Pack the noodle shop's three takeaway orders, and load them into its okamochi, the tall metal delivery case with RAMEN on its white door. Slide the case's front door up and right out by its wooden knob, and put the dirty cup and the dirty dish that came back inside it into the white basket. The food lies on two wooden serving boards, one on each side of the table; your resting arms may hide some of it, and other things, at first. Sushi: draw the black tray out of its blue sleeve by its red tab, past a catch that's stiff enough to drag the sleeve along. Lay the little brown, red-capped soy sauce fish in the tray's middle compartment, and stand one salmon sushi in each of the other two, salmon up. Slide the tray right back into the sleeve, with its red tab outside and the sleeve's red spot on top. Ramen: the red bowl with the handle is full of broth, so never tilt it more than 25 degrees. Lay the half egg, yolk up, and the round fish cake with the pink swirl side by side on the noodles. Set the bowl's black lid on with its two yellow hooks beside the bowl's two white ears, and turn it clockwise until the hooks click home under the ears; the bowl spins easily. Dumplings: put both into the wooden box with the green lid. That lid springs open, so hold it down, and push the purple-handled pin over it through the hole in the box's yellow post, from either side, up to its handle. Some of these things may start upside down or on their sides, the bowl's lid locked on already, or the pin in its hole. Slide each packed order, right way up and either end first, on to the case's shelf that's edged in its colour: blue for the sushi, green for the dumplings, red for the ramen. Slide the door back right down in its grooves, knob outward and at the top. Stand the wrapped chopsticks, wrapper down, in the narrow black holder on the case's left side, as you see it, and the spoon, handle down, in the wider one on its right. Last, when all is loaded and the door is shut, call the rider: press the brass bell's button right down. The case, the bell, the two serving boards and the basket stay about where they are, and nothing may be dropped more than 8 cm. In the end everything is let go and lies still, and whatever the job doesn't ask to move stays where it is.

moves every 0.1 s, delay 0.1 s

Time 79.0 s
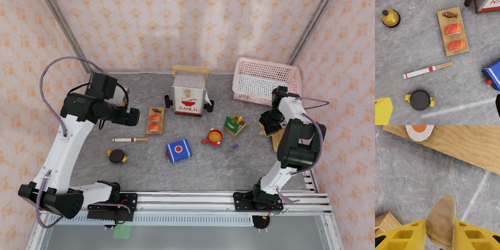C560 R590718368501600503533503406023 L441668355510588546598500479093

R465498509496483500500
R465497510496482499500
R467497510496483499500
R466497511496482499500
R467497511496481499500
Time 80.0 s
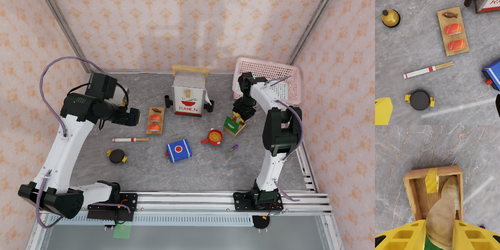C560 R564716383499600504565504424023 L441668355510588546598500479093

R488503501497490498500
R492502499497492498500
R495505496497494498500
R497508494496495498500
R498510493496496498500
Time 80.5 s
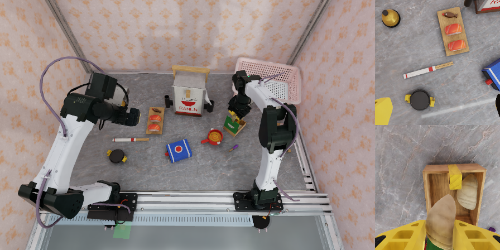C560 R561717386499600504569504428023 L441668355510588546598500479093

R498512494496496498500
R498513494497496498500
R498511494497496498500
R498509494498496499500
R499509495498496499500
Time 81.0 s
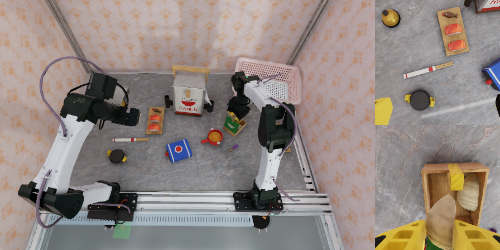C560 R560719385499600503569502428023 L441668355510588546598500479093

R499509495498496499500
R499509495498496499500
R499509495498496499500
R499508495498497499500
R499505497
R499502500
R500500501
